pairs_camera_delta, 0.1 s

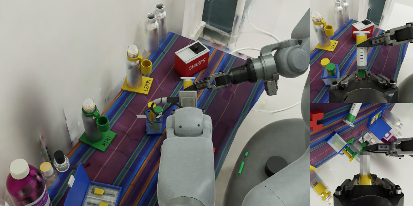R 95 -41 1156, -96 26 10, -7 12 -99, 25. L 95 28 1156, 7 -10 99, 100 -2 -7, 15. Camera 1068, 0 -62 -78

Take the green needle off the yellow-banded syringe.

R: position x=+0 y=-1 z=+0 rotation rx=-0.4 ry=-7.0 rz=-0.8 grip=-25 | L: position x=-1 y=+1 z=+0 rotation rx=+0.0 ry=+6.8 rz=+0.9 grip=-15
